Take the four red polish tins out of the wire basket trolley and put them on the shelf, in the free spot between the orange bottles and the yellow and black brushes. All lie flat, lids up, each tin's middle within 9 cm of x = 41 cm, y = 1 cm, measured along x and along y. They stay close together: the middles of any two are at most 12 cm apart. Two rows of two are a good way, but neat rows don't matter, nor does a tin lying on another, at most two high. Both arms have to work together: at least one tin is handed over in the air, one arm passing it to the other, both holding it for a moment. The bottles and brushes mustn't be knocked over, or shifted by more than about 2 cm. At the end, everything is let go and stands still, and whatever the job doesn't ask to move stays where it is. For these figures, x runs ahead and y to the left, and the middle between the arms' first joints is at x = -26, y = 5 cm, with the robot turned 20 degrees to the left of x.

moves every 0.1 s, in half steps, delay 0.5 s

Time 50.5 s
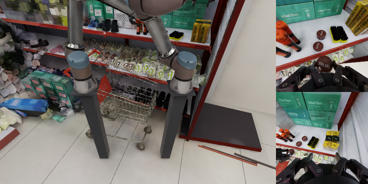C540 R610553546508587549599500483087 L537606574527589536580500440067

L511566533500490500490
L506566518
L504558508
L502544504
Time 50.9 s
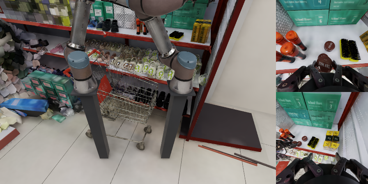C540 R610553546508587549599500483087 L543604591518589542592500460067

L502528501
L500516500
L500508500
L500504500
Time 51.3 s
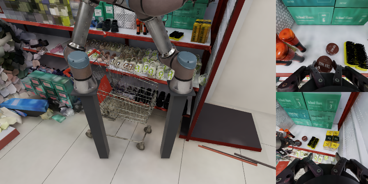C540 R610553546508587549599500483087 L545611596516589543594500465067

hold
hold
hold
L500500500500500500521
